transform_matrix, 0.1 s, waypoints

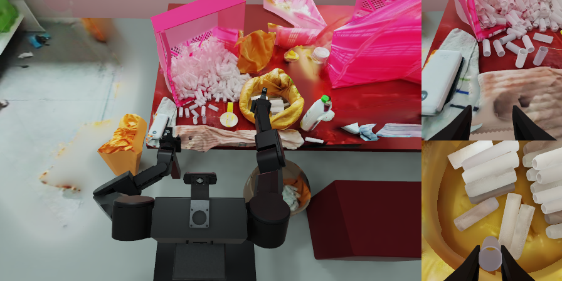R 680 -297 68, 45 -11 -89, -23 -97 0, 20. L 465 160 129, 88 -8 -47, -9 -100 0, 40. Camera -144 -30 1198, 48 0 -88, 2 -100 0
right matrix: 0.864 -0.227 0.449 0.680 -0.200 -0.974 -0.109 -0.297 0.462 0.004 -0.887 0.068; gripper: 0.020
left matrix: 0.468 -0.087 0.879 0.465 -0.039 -0.996 -0.077 0.160 0.883 0.002 -0.470 0.129; gripper: 0.040

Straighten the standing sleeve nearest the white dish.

right matrix: 0.859 -0.222 0.461 0.676 -0.198 -0.975 -0.100 -0.293 0.471 -0.005 -0.882 0.063; gripper: 0.008
left matrix: 0.466 -0.084 0.881 0.465 -0.035 -0.996 -0.077 0.160 0.884 0.005 -0.467 0.129
